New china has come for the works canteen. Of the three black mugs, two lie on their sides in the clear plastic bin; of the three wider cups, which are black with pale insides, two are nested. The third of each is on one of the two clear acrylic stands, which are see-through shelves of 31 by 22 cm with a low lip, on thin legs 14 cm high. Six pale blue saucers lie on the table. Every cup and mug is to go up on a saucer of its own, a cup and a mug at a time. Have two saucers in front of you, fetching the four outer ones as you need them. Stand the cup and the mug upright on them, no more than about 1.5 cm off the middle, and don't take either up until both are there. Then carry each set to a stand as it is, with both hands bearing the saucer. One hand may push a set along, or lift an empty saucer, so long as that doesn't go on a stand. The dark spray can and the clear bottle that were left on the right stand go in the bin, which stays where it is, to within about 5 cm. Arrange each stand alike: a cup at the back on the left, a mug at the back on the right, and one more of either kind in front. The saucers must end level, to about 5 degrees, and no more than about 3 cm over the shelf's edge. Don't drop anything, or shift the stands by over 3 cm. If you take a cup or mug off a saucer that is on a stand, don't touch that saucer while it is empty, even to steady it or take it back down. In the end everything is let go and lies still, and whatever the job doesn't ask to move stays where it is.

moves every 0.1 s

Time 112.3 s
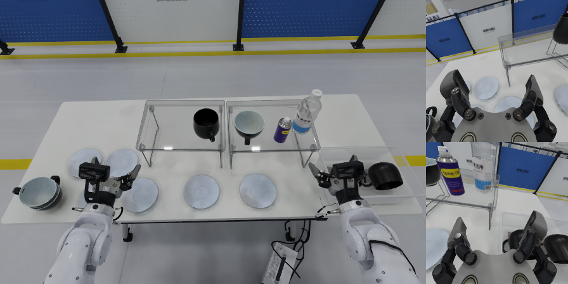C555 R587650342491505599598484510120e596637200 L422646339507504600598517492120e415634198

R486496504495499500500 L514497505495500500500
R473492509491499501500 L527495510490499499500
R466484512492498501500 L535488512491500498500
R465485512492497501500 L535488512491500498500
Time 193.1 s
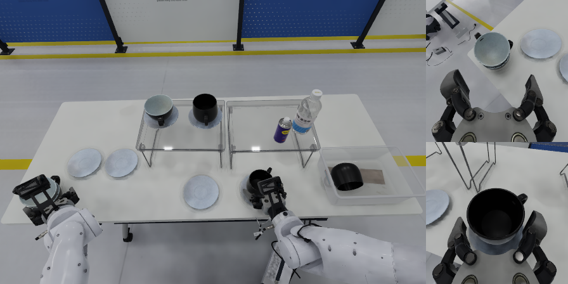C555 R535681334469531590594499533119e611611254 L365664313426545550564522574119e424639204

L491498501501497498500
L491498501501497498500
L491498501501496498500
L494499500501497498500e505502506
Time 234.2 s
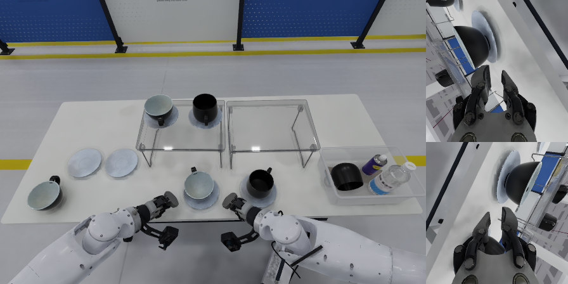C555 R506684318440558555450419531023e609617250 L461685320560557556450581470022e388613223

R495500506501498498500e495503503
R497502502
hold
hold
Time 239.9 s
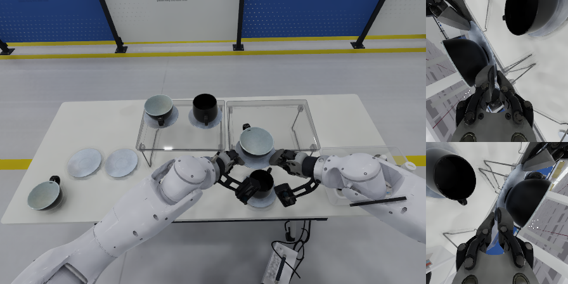C555 R542649341440560553448420531006e627596245 L516649341559558556450581468005e420622255

R511492524 L514493522
R515494530502499501495 L518495528e518485524
R518492536 L521494533501499499496e522481527
R511492525 L514494522
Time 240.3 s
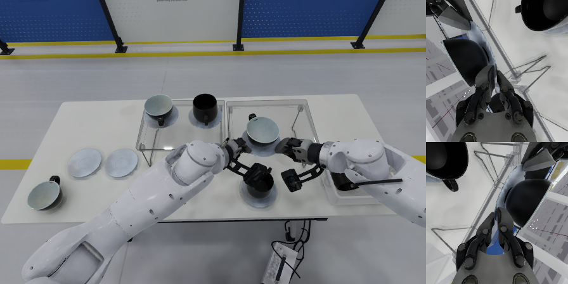C555 R548649351440559553448420530006e624596250 L522649351558558557451581468005e427617263

R508495522 L511497520
R508498525 L511500523
R505500527 L508502525
R502501524 L505503522
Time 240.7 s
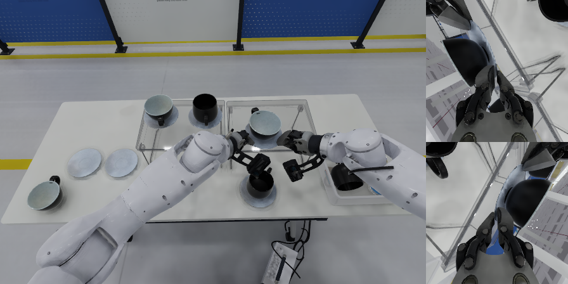C555 R551650358440559553448420530006e621597254 L525651359558558557451581468004e432614267

R500499515 L503501513
R499500512 L502501510
R499501512 L502503510
R499501511 L502502509
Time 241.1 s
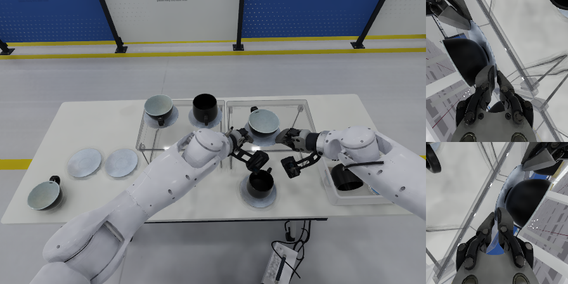C555 R551654363440559553448420530006e617598257 L525654364558558557451581467004e436613269

R499500508 L502501506
R499500506 L502501504
R499501505 L503502503
R499499504 L502501502
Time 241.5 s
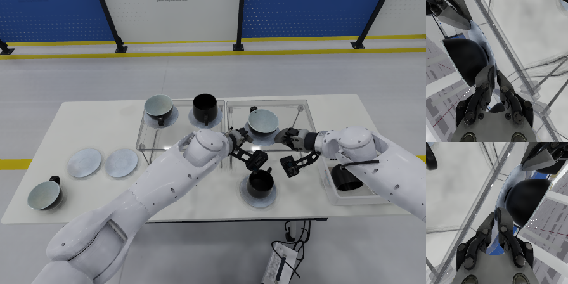C555 R551656365439559554449420530006e616599258 L525656366558558557451581468004e437612269

R498498502 L502500500
R498498501 L502499499
R498498501 L500497498500500499518
R498498501 L498495497500501499518
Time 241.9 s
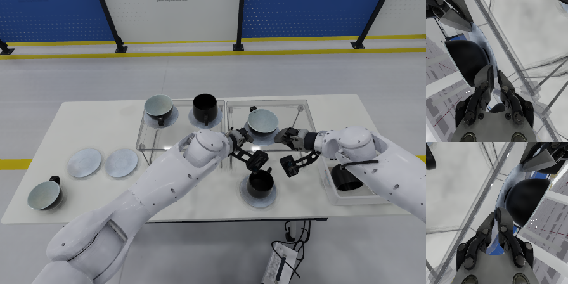C555 R551656365439558554449419529006e616599259 L525656365558557557451581468008e437612269

R499498501 L497495499500500499514
R501499501 L493499503
R501499501 L495499503
R501499501 L494500503
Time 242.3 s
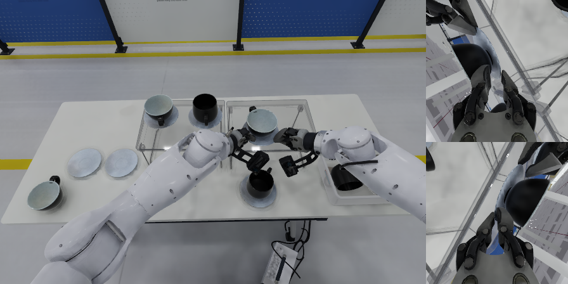C555 R550655365439558554449419529006e615599259 L526654364560557557451582469022e436612269

L494500504
L495501504
L496501502
L498500501
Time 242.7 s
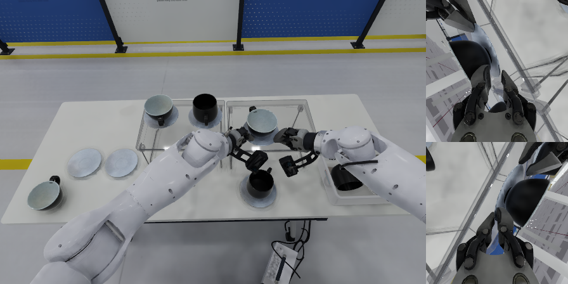C555 R550655365439558554449419529006e615599259 L525654365559557557452582468022e436612269

hold
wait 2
R501498501 L495497498
R501497501 L490494496
R501497501 L485488494
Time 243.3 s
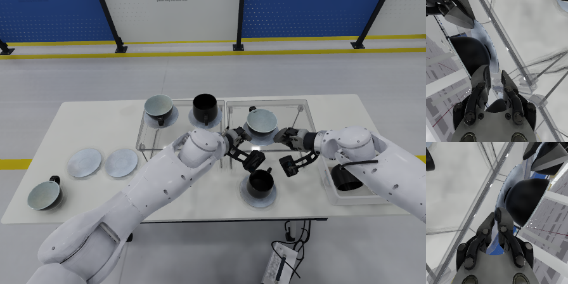C555 R550655365439558554449419529006e615599259 L523653364559557557452582468022e434613269

R500498501 L484484492
R497498506 L486481493
R494498512 L488480494
R491499517 L494487496
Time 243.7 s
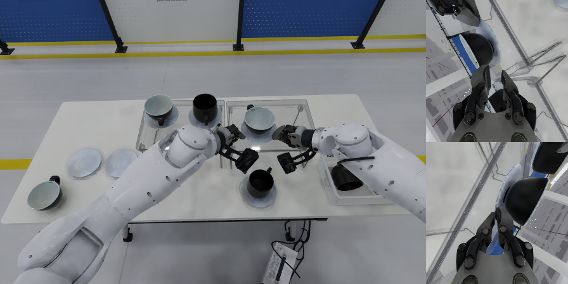C555 R548654368439558554449419529006e613600261 L516646361559557557452582468022e426612267

R490500518 L498495499
R489501519
R489502519
R490502518
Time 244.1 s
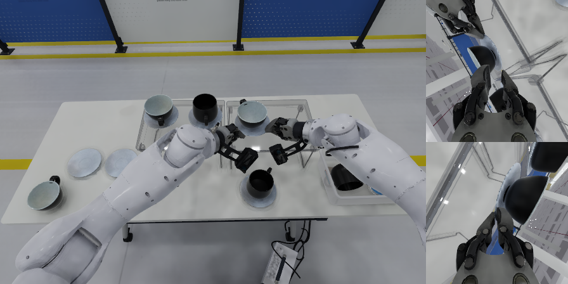C555 R544654375439557554449419529005e606600267 L516645361559557557452582468022e425612267

R492502516 Le497495503
R495502512 Le497494503
R496501509
R497502508
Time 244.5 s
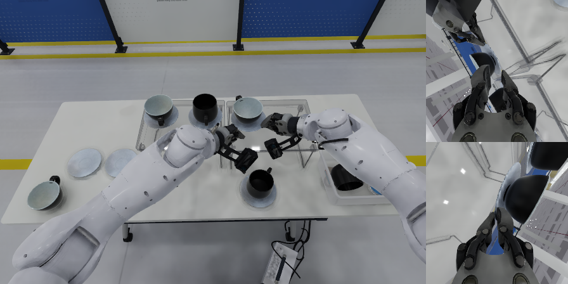C555 R541654381439558554449419529005e599599271 L516646361559557557452582468022e425611267

R497502507
R497502506
R497502506
R498502504
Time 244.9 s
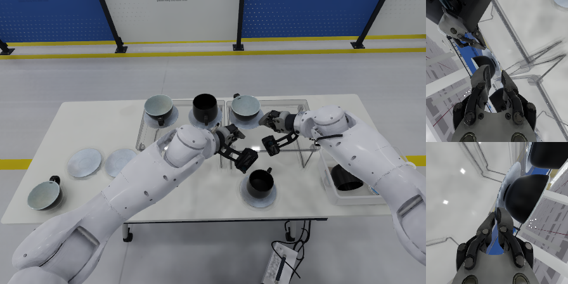C555 R539654383439557554449419529005e596599273 L516646361559557557452582468022e425611267

R502501500500500499518
R505501497500500499518
R503500498500500500514
Le498496503
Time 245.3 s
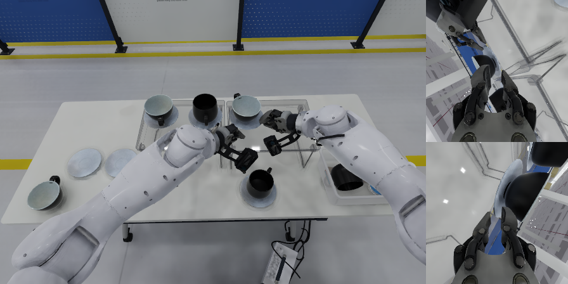C555 R541654383439558554449419529022e596599273 L516646361559557557452582468022e424611267

R498501499 Le498496503
R498501499
R498501499
hold
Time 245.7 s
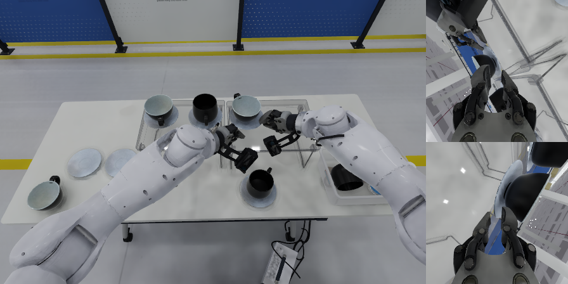C555 R540654383439558554449419529022e596599273 L516645361559557557452582468022e424610268

hold
hold
hold
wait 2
R507495496 L499504491
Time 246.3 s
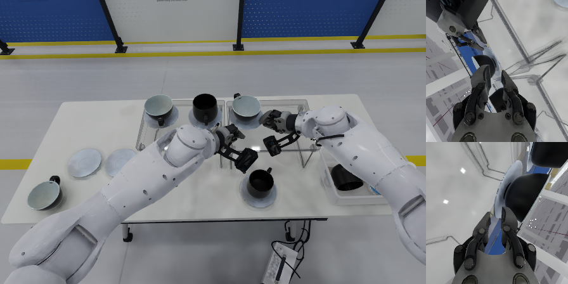C555 R540654383439558554449419529022e597599273 L516645360559557558452582468022e423610267

R515491493 L498508482
R521483489 L499514478
R520476486 L499516479
R513480490 L499512486
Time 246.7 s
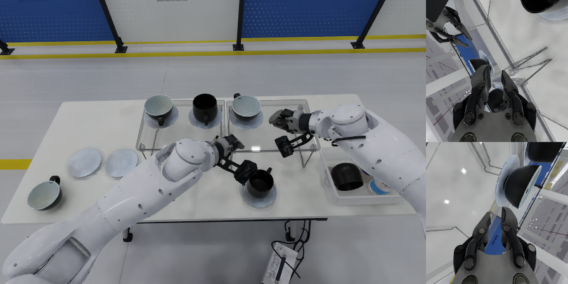C555 R548648378439558554449419529022e607597268 L515650353559557557452582468022e420614263

R506488482 L499517483
R504494470 L499523478
R505498463 L498530472499501501500
R501499476 L499519481
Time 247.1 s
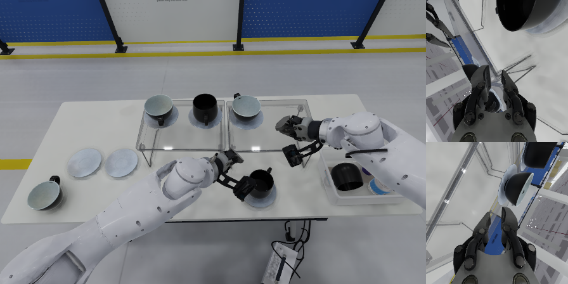C555 R551645368439558554449419529022e616596260 L515658346559557557452582468022e418617258

R501502477 L499518483
R503503470 L498522479
R505506463 L497531473
R501503476 L499520482
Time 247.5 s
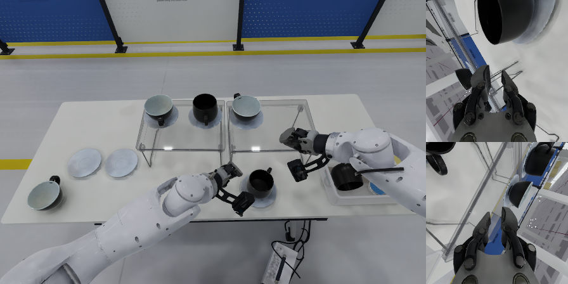C555 R552647356439558554449419529022e624595251 L514667337559557557451582468022e415621253

R501509479 L499519482499501500500
R503514475 L498522479
R505521468 L497531473
R502513478 L499519482
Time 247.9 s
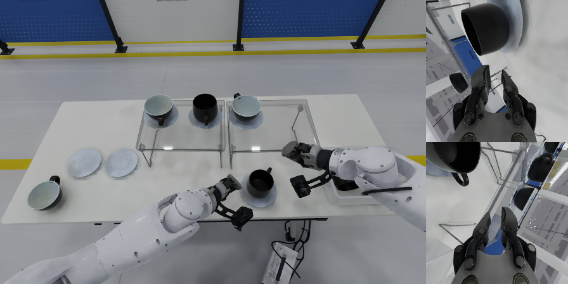C555 R554652346439558554449419529022e628595244 L514675329560557556452582468022e414623248

R502517481 L499518483
R503522480500501500500 L498521480
R504530474 L497530473
R502519483 L499520482
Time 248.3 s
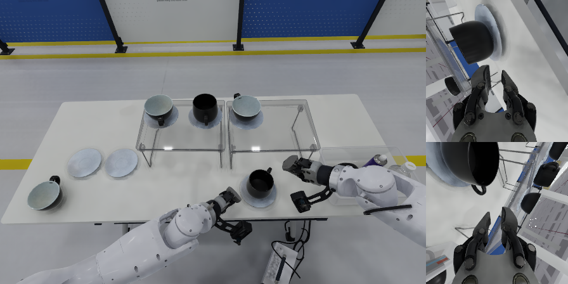C555 R555660338439558554449419529022e630595240 L513683322560557556452582469022e413625244

R503520484 L499508493
R504524482
R504533476
R502521484e500507491
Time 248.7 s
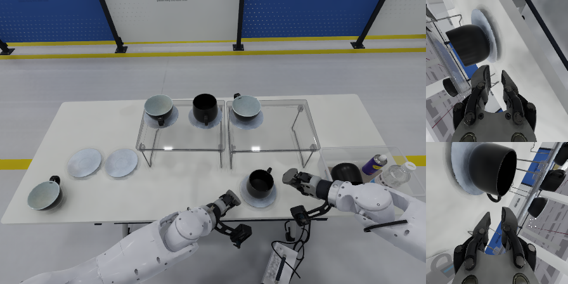C555 R556670331439558554449419529022e630597237 L513685321560557556451581468022e413626243

R503520485e500507491
R503519486
R504522484
R504519487
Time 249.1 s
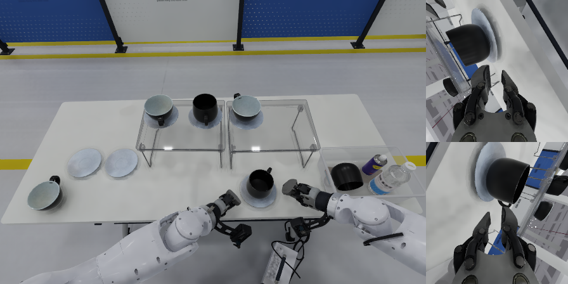C555 R556677325439557554450419529022e630599234 L513684321560557556451581468022e413626243

R504516490
R503509495
R503507496
R503507496
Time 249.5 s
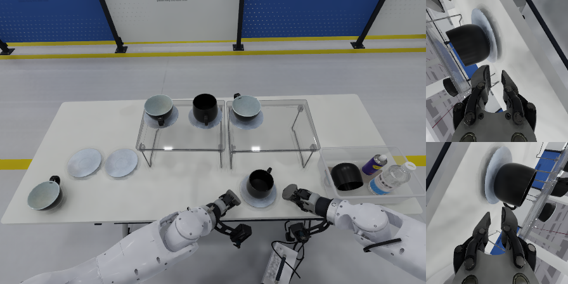C555 R557680323439557554450419529022e630600233 L513685321560557556451581468022e413626243

R503509495
R503508495
R502507496
R503508496
